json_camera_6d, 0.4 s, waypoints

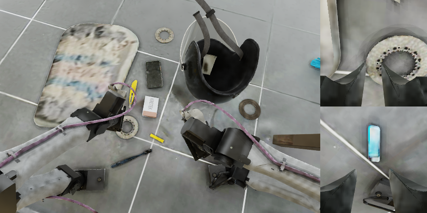R 143 153 628, -15 9 98, 88 -44 18, 50. L -181 73 713, 7 -4 100, 98 20 -6, 24. Camera 728, 2 -30 -95
{"right": {"position": [0.143, 0.153, 0.628], "rotation": [-0.452, -0.892, 0.010, 0.879, -0.443, 0.175], "gripper": 0.050}, "left": {"position": [-0.181, 0.073, 0.713], "rotation": [0.196, -0.979, -0.057, 0.978, 0.199, -0.060], "gripper": 0.024}}

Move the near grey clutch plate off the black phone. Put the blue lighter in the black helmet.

{"right": {"position": [0.139, 0.167, 0.698], "rotation": [-0.461, -0.887, 0.006, 0.875, -0.453, 0.172], "gripper": 0.050}, "left": {"position": [-0.181, 0.073, 0.713], "rotation": [0.196, -0.979, -0.056, 0.978, 0.199, -0.059], "gripper": 0.000}}
